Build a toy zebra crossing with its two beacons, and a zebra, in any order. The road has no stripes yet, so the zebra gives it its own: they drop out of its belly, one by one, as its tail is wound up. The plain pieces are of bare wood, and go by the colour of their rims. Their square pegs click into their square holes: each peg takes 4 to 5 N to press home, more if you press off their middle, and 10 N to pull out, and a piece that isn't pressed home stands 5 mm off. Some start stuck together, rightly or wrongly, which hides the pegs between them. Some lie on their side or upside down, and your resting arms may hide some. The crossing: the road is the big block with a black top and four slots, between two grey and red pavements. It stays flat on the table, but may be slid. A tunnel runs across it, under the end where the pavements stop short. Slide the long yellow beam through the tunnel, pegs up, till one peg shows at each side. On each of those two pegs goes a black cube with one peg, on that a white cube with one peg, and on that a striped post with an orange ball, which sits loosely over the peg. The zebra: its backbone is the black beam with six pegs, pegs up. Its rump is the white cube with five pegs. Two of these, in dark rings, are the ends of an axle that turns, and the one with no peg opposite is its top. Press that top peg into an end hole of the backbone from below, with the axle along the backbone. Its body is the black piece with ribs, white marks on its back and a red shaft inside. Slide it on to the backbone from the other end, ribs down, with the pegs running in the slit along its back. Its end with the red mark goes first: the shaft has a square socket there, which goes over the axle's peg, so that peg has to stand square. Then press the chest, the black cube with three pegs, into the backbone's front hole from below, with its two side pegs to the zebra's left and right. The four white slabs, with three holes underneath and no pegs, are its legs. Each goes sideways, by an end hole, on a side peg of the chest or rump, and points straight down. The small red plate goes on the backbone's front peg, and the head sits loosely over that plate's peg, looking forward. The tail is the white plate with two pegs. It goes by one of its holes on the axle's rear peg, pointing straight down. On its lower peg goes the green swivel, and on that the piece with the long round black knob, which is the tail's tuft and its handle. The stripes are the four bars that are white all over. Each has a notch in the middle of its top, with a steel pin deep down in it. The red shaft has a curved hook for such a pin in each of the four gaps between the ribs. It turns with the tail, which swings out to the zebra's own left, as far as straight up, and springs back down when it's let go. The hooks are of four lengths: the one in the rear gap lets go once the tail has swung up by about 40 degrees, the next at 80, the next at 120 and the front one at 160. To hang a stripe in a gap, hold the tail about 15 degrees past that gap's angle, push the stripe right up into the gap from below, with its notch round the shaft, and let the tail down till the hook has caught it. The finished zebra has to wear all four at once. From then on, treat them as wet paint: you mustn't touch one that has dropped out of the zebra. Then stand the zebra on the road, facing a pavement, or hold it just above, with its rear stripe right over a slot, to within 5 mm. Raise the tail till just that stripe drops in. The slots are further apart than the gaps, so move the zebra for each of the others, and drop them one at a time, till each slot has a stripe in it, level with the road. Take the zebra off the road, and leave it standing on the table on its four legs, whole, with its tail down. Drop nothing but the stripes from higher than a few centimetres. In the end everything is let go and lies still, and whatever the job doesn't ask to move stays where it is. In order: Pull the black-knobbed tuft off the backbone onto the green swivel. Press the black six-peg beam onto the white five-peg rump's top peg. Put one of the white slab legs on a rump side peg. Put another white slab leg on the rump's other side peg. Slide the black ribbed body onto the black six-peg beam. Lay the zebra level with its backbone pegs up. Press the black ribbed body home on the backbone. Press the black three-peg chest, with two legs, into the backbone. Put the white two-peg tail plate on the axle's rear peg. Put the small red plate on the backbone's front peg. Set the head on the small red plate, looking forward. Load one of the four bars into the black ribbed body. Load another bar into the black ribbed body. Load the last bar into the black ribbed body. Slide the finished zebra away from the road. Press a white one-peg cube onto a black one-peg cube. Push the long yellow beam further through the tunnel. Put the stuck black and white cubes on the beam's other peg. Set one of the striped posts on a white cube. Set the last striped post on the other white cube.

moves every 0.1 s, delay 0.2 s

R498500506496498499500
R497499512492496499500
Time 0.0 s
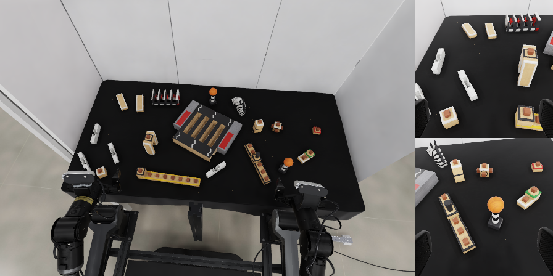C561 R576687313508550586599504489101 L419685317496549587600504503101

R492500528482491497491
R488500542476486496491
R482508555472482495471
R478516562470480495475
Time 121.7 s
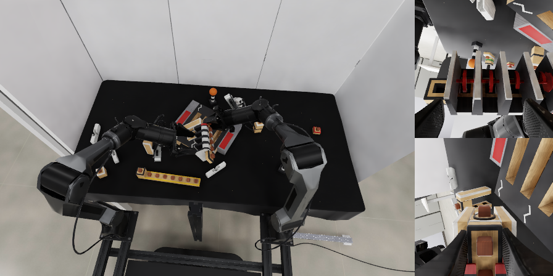C561 R502696374415553507552585488031 L490687347588547504486517598072

R501496496490508502490 L467511508538516521500
R501493493483514504490 L466511512542517524500
R502490490473523507490 L464509517543517526500
R504489490467529508490 L463507520544517527500
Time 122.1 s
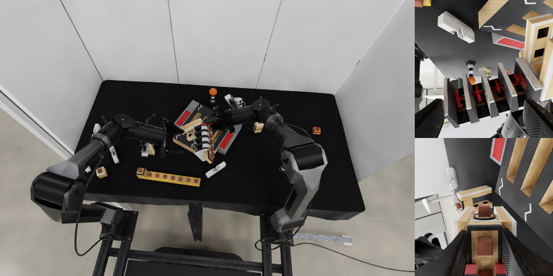C561 R503695372415552507550584480031 L480690348580560510500483598072

R504489489463532510490 L461504522543518528500
R505490489461533511490 L460501522542519529500
R506492488461532512490 L460498521539519531500
R507494488461532513490 L460496521538519532500
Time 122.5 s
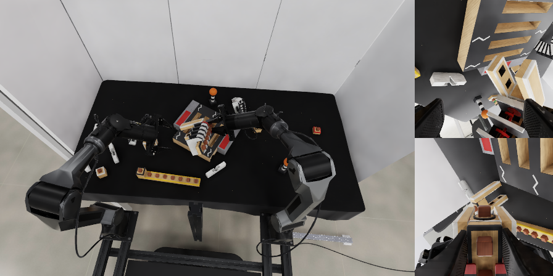C561 R504692368414548516529573438031 L468692355565571527527446580072

R508495488461532514490 L467493517531517527500
R509496488461531514490 L473491513526514522500
R510498488461531515490 L496482505523513513500
R511499488462531516490 L514474499523513505500
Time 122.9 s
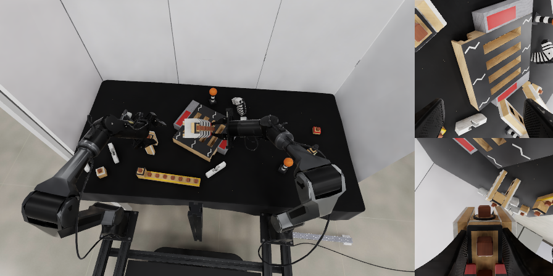C561 R507689363415545526494541409031 L458691360551575541555434552072

R511501488464529516490 L539464496530516500500
R511502489466527516490 L556458494537519496500
R509502493475520512490 L562455495543517497509
R507501496482514508490 L560455497545513498509
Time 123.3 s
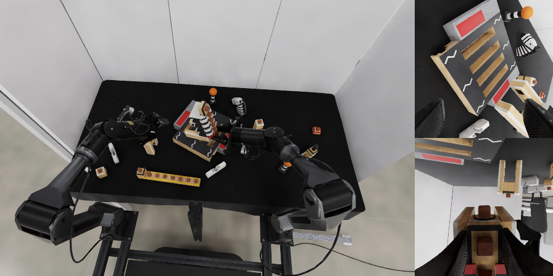C561 R510689358417543535461500408031 L467682359558562552562424521072

R504501499491508504490 L551458496546507502511
R502500501496504502490 L543460494546503504506
R501501501498503500490 L534465490544498507508
L527471489543493512506
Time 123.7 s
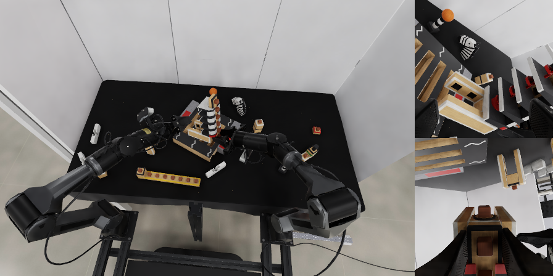C561 R512689356418543538451483414031 L487668357568531567559423475086

R501501502 L518480488540487516500
R501502502 L514483487540484519500
L514492492536483521500
L515500497531483520500
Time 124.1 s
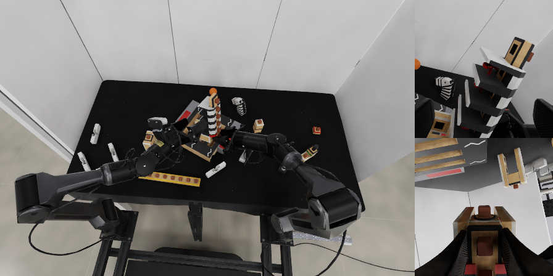C561 R512689356419543539450483415031 L495661352559506580571448452091

L513505501522487515500
L512503502514492510500
L509497500509497505500
L507494498506500503500
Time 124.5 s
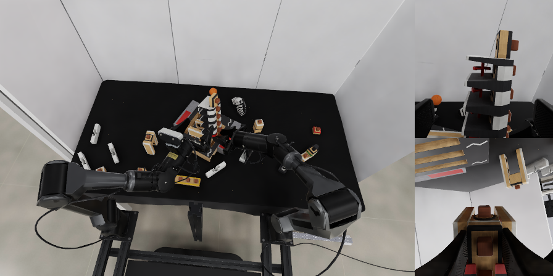C561 R512689357419543540449483415031 L498664353545495589586474455091

L506493497505501502500
L506493496505502502500
L506493496504502502500
L506494496504502501500
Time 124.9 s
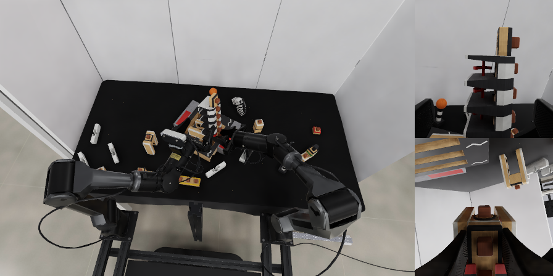C561 R512689357419543540449483415031 L499664353544494590587476456091

L505495497504501501500
L503497498
L501498499
hold
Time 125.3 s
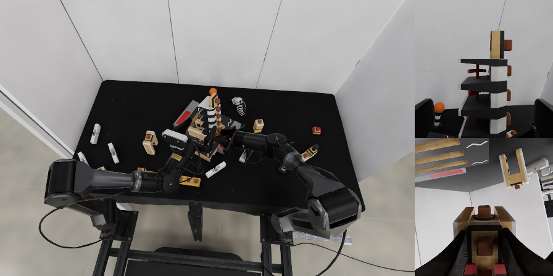C561 R512689357419543540449483415031 L500663353545491589586479454091

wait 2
L502500503
L503499506
L506499512
L509499518500501499500
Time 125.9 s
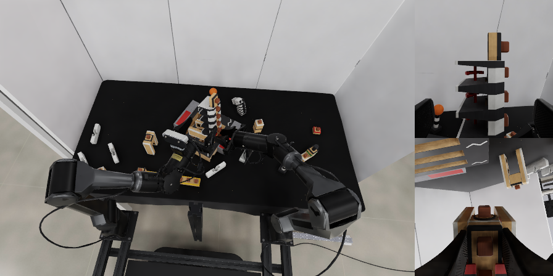C561 R512689357419544540449483415031 L501662353545491589586479454091

L512500522
L514501524
L513501524
L513501523
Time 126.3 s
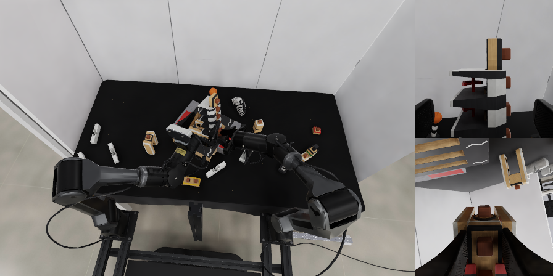C561 R512689357419544540449483415031 L504661359545489589586480454091

L511501520
L509502517
L506503512
L504503509
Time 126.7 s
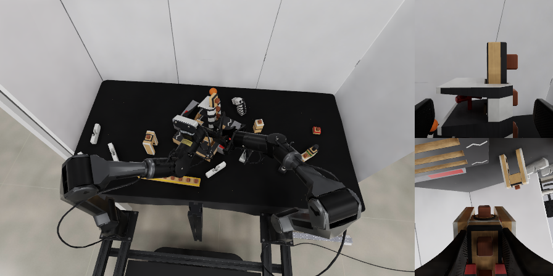C561 R512689357419544540449483415031 L507660366545489589586480454091

L503503505
L501503504
L501503503
L500503502
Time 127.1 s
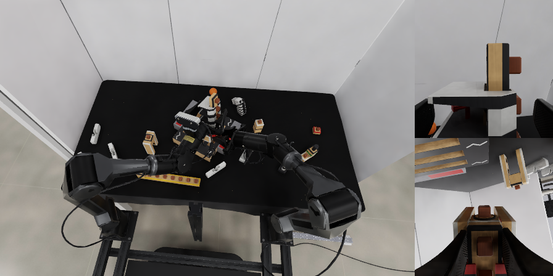C561 R512689357419544540449483415031 L509660368545489588586480453091

L500504502498500499460
L500504502498500500460
L500503501499500500460
L500502501499500500460
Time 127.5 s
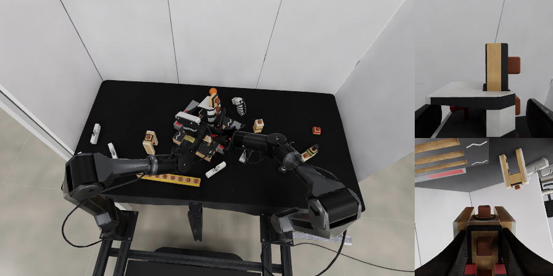C561 R512689357419544540449483416031 L509660368545489588586479453061

L500501500499500500460
L500501500499500500460
hold
hold
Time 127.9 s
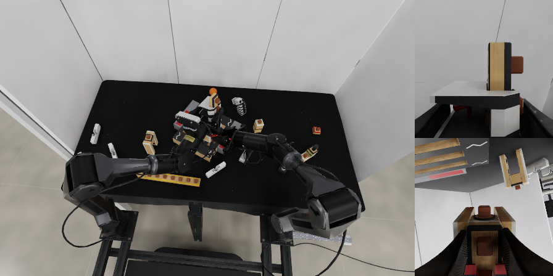C561 R512690357419544540449482416031 L509660368546490588586479453061

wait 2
R500499500501499501516
R500499500501499501516
R499499499501499500514
L499497500
L500497499
L500497499
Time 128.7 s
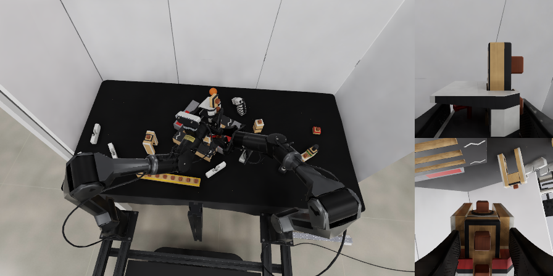C561 R511689356419543539450483415046 L509662368546492589586479454061

L500497499
R501500501 L500497499
R502500500 L500497499
R507496498 L500497499
R512494494 L500498499
R518491491 L500498500
R520491489 L499498500
R516498489499499498500 L492496506499501500490
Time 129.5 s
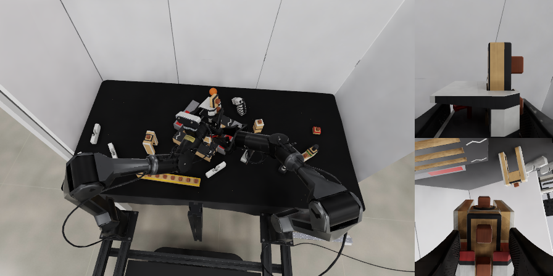C561 R514686356419542540450484415046 L509662368546492589586479454061

R511505490498499496500 L485494511498502501490
R509519492501496488500 L465493522493503505490
R509530494505494480500 L447491531489503507490
R511539501512490470500 L430498530485503511490
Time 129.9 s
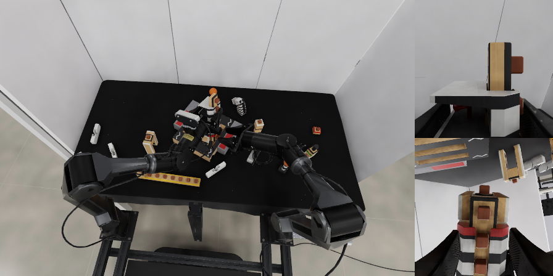C561 R518685353419544540451487414046 L506662371548496588586480453061

R512544509518488463500 L422506524483502514490
R513541519523485460500 L411521508478500518490
R513536526526483460500 L404532495475498520490
R509528532529481462508 L415534483476497518490
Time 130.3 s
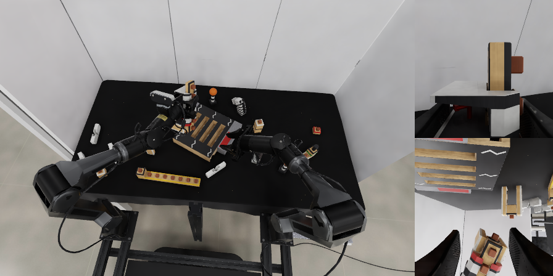C561 R521696354433563538463516408046 L480662381547518586588483456061

R506522535531480464508 L428533476477495514490
R500514536532478466511 L433536468477493514490
R495509537533477467508 L431538462475492513490
R487503537534475469511 L432540454474489511490
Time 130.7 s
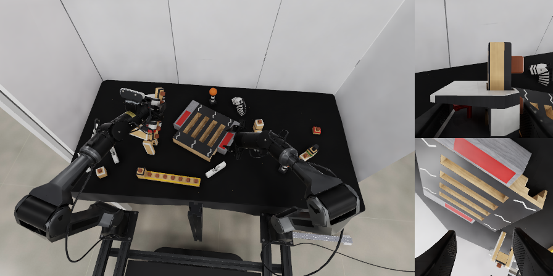C561 R522703364450573547496552415056 L453673376536548580593490464061

R481499536535473471508 L435542449473488511490
R476496531533473475510 L440544444473487510490
R474494527530475478506 L443547441473486508490
R459491526537468476514 L453545447477487505490
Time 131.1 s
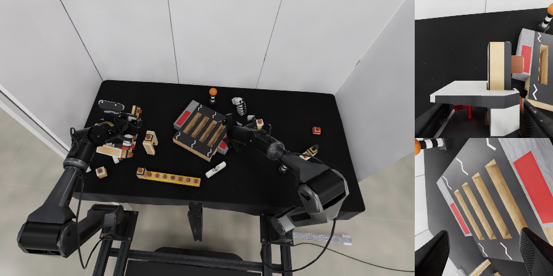C561 R517704375457569559537572442070 L430686361518572567597496478061

R444488526544461473511 L463542455481489503490
R442488520543462475511 L478529471488494501490
R448489513537467480506 L489518483493497500490
R448492504534469483508 L497508491497499500490
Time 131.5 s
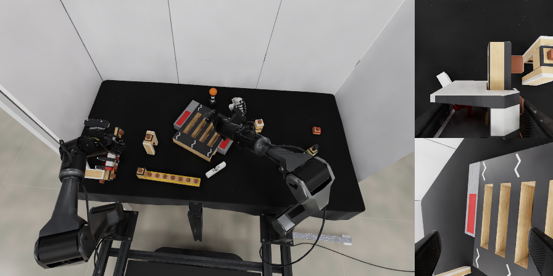C561 R503701383450556566569572491085 L416699347505586551600498493061

R444494499534468484505 L501503495
R438497490536465485500 L502501496
R436499483536463486500 L502501497
R435505473534460488500 L502501497
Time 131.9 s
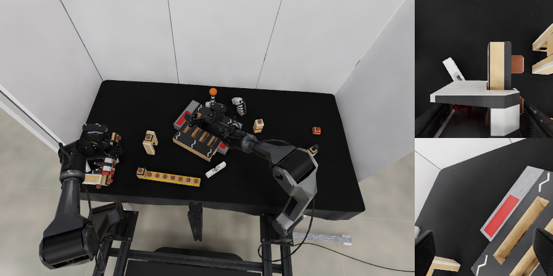C561 R486700384436543564575554539092 L414701346503587549600500494061

R436509466532459489500 L502501497
R439519459530457490500 L502501497
R443526454528456491500 L502501497
R454530458522461492500 L502501498
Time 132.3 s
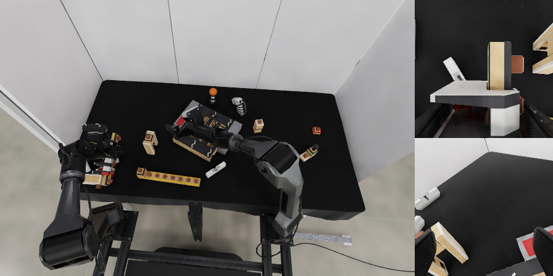C561 R466703376417534545554524581092 L414701345503587549600500493061

R464532463517466493500 L502501499
R478523475511477496500
R488515484506486498500
R494507490502492500500
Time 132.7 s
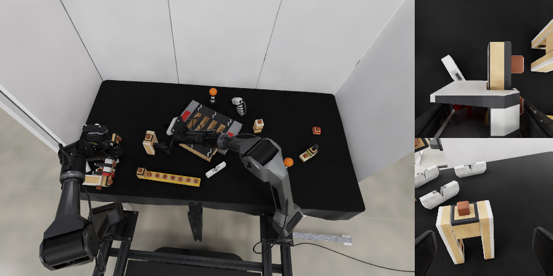C561 R453712366408535519521502598092 L415701345504587549600499493061

R497503493501495500500
R498502494501496500500
R499502495500497500500
R499502495
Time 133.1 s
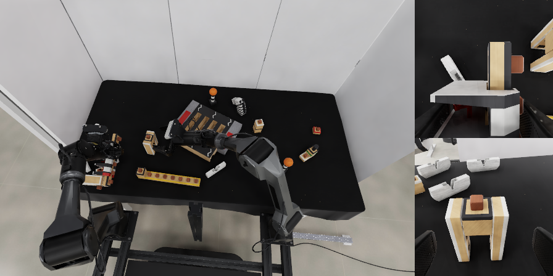C561 R452714365408535516517500599092 L415701345504587549600499494061

R499502495
R499502496
R499502497
R500501498
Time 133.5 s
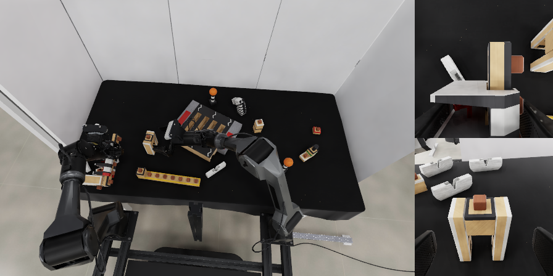C561 R452714364407535514515500599092 L415701345504587549600499494061

hold
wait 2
R492502501
R484504501
R477506502
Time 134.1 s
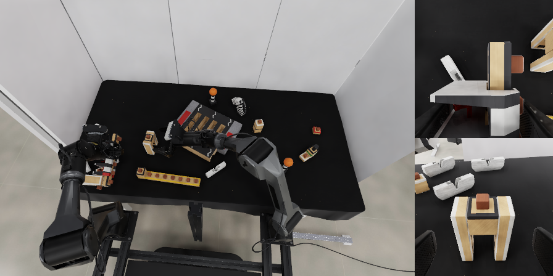C561 R451714364407534513514500599092 L415701345504587549600499494061

R475508503
R481508504
R488506504
R494504504
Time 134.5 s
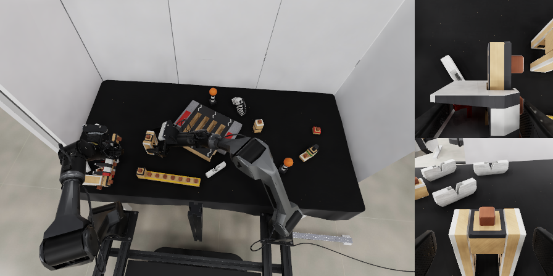C561 R444716364407534512513501599092 L415701345504587549600499494061

R497503504
R499502503
R500502503
R500502502501501500460
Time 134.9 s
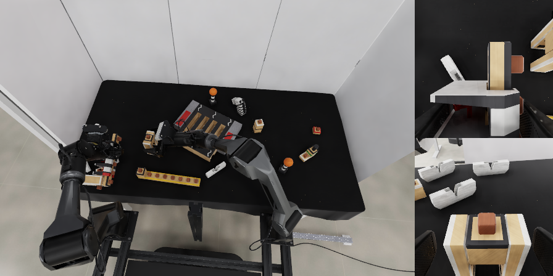C561 R442717365407534512513501599092 L415701345504587549600499494061

R500501502501501500460
R500501502501501500460
R500500502500501500460
R500500502500501500460
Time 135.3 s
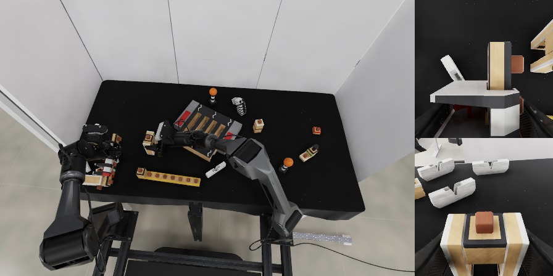C561 R442717365407534513514501599063 L415701345504587549600499494061

R500500502500501500460
hold
hold
hold
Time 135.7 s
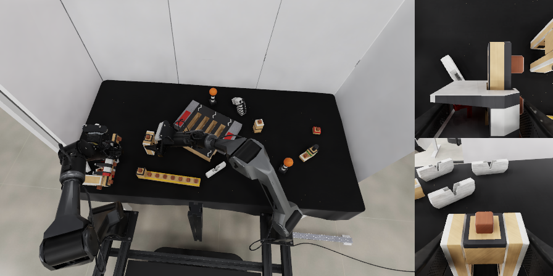C561 R442717365407534513514501599063 L415701345504587549600499494061

hold
R500495500
R500490500
R506480507500503500490
R512470514500505500490
R527461529500511500490 L510499503500505500490
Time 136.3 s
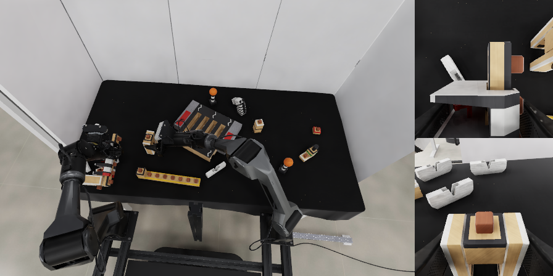C561 R442717366407535515516501599063 L415701345504587549600499494061

R542459543500517500490 L520499506501511501490
R558463554500523500490 L544497510503522503490
R567468557499526500490 L562496514505531504490
R573471553498527500490 L576494511507536504490
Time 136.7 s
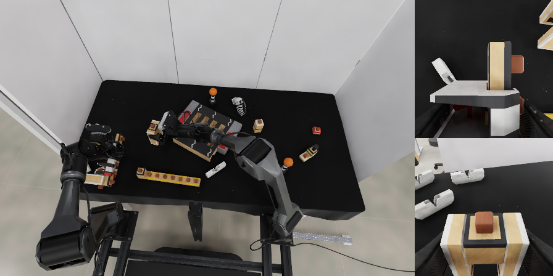C561 R452705377411535529531500595063 L422701345510587548598499482061

R576471549498528500490 L582492507509538504490
R577470542499526500490 L585491496510538502490
R576470536500525500490 L585490488511537501490
R559465524507515497490 L580490480510534500490
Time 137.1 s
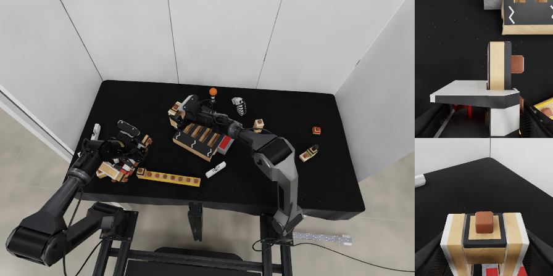C561 R476697394425537554559501581063 L448700345528585545581504441061

R542461514515506494490 L576488475510532498490
R515457500525492489490 L558489479508524498490
R496457490533483484490 L542491484507518498490
R484463481537476481490 L524493493505510498490
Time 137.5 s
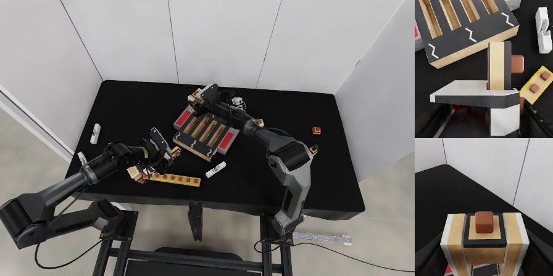C561 R492686401434534567568488572063 L472698336545581538554509416061

R479466475539472480490 L513495500504505499490
R478475469539471480490 L507495504503502499490
R479482465538470480490 L506496505503501499490
R481492461538469481490 L505496505503501499490
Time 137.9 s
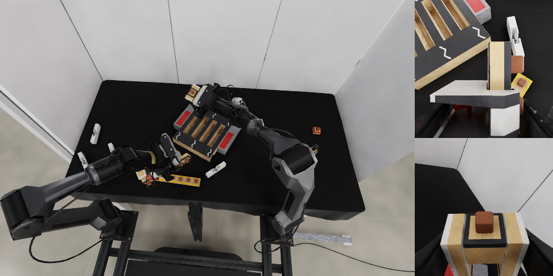C561 R486678395423526559540447575063 L477697333548580536547510413061

R482500457537468481490 L505496505
R485507452536467483490 L504496504
R487512450536467484490 L503497503
R491516446535466486490 L502499502
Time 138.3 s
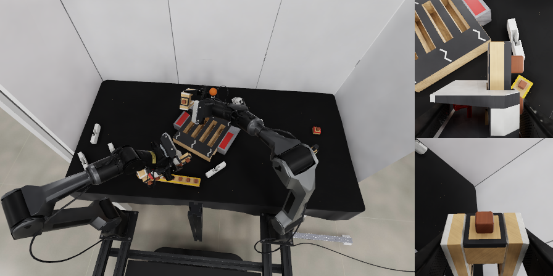C561 R480678384412524540502416554063 L478697334549579537547511413061

R493518444535465487490 L501500501
R497517442535464490490
R500516442535464492490
R503512447530468495490
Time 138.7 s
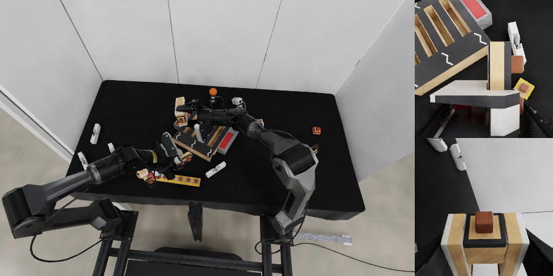C561 R477684369405528516474404513063 L478696334549578537547512412061

R506509451524473497490
R509505460515482499490
R510502466508489500490
R509500473503494500490
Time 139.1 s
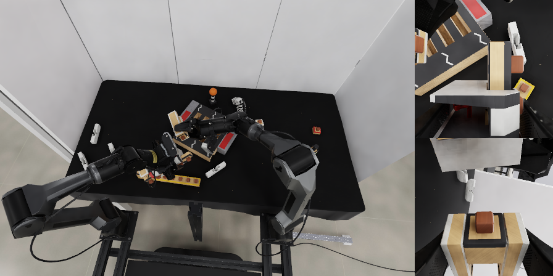C561 R478688355405531496471407477063 L478696334549578537547512412061

R508499477501496500490
R505498483499497501490
R504498487499497501490
R502498490499497501490
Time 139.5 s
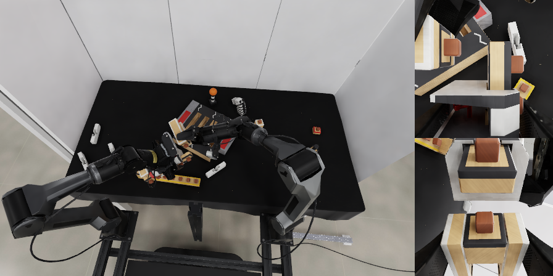C561 R481688350405532494471409472063 L478696334549578537547512412061

R501497492
R501497492
R501497492
R501497494
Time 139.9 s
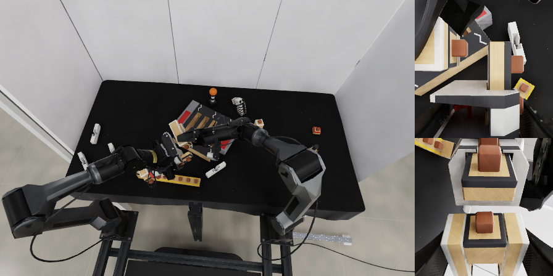C561 R481689349405532493471409472063 L478696334549578537547512412061

R501498496
R501499498
hold
hold
